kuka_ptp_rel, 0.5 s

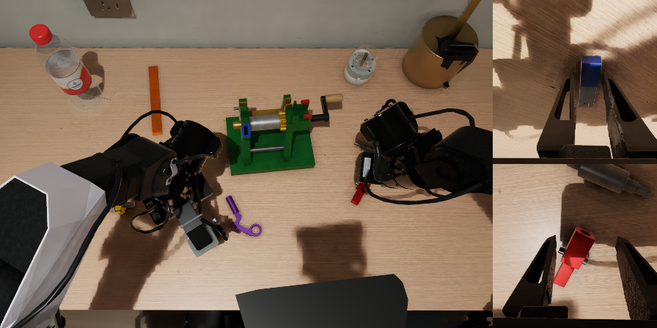R joints 29 102 -58 25 -13 39, 309 -207 42, 32 -3 -95, -22 -97 -5, 49. L joints -35 115 -73 38 10 120, 294 152 18, 10 3 -99, -43 90 -1, 23. Camera 100 56 683, 37 -4 -93, -12 -99 0

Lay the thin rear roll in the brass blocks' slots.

R: PTP_REL {A1 -7.44, A2 -3.39, A3 5.20, A4 -8.32, A5 9.45, A6 -26.25}
R: GRIP(62.5)
L: PTP_REL {A1 0.02, A2 -0.21, A3 0.13, A4 -0.07, A5 -0.11, A6 -0.06}
L: GRIP(0.0)
